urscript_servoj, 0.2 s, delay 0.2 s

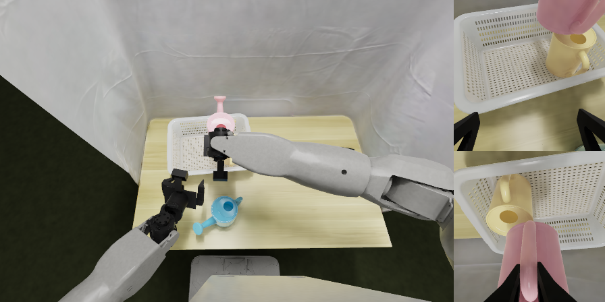R joints -47 -23 82 99 67 11 79, 503 78 258, 41 1 -91, 1 100 1, 15. L joints -23 40 -26 -114 37 14 -24, 406 185 191, 81 -19 -55, -20 -98 4, 89. Torso joints -100. Base. Head 0 64. Camera 164 64 926, 44 -1 -90, 1 -100 1
servoj([-0.8206, -0.4009, 1.4344, 1.7235, 1.1668, 0.2001, 1.3860]) # right
rq_move(212) # right
servoj([-0.4099, 0.6935, -0.4540, -1.9951, 0.6422, 0.2420, -0.4126]) # left
rq_move(2) # left
set_torso([-0.100])
set_base([0.000, 0.000, 0.0000])
set_head([0.0000, 1.1133])

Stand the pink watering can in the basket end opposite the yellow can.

servoj([-0.8205, -0.2938, 1.4468, 1.6451, 1.1786, 0.1793, 1.4072]) # right
rq_move(255) # right
servoj([-0.5154, 0.7983, -0.4006, -1.9854, 0.6237, 0.0480, -0.3179]) # left
rq_move(0) # left
set_base([0.000, 0.000, -0.0001])
